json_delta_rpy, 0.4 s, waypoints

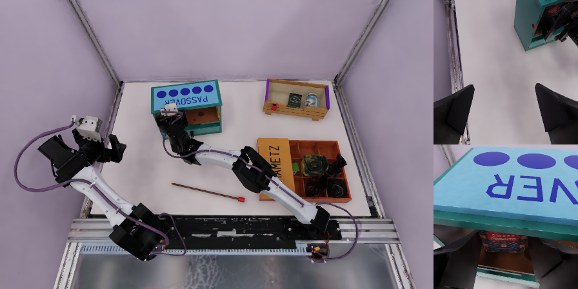R 443 250 146, 95 31 2, 31 -95 0, 64. L 246 419 242, 89 -18 -43, -20 -98 1, 90. Camera -159 29 954, 49 3 -87, 1 -100 -2

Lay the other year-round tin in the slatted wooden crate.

{"right": {"position": {"x": -73.8, "y": -35.1, "z": 13.1}, "rotation": {"roll": -0.6, "pitch": 1.4, "yaw": -1.4}, "grip": 0.26}, "left": {"position": {"x": 0.0, "y": -0.1, "z": 0.1}}}
